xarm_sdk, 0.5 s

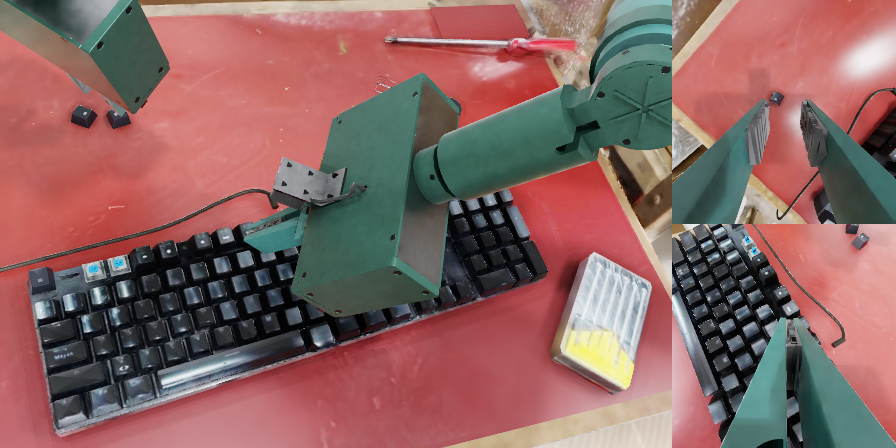R 392 57 54, 24 52 -82, 91 -41 0, 0. L 539 168 74, 22 -23 -95, -71 -71 1, 28. Camera 169 145 509, 43 -28 -86, -23 -95 19
right.set_servo_cartesian([392.0, 56.8, 54.5, -180.0, -34.8, 65.6])
right.set_gripper_position(0)
left.set_servo_cartesian([539.0, 167.6, 74.0, 179.3, -18.4, -44.8])
left.set_gripper_position(293)

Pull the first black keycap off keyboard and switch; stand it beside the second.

right.set_servo_cartesian([392.1, 56.7, 54.4, -180.0, -34.8, 65.6])
left.set_servo_cartesian([494.4, 202.4, 81.9, 180.0, -17.8, -0.2])
left.set_gripper_position(289)
